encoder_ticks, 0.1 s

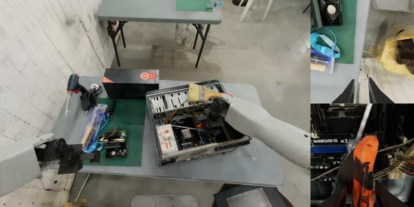R joints -30 -46 59 91 32 -27 73, 507 -226 74, 0 0 -100, 98 19 0, 37. L joints -10 87 -33 -127 -1 42 48, 286 369 177, 0 1 -100, -100 -7 0, 19. Torso joints -157. Base. Head 0 58. Camera 160 59 840, 53 0 -85, 0 -100 -1
1703,1528,2716,3086,2407,1736,2878,37,1939,3035,1673,604,2035,2525,2590,19,-157,0,0,2048,2048,2708

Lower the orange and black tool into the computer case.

1704,1528,2717,3085,2408,1740,2877,52,1939,3035,1673,604,2035,2525,2590,20,-157,0,0,2048,2048,2708
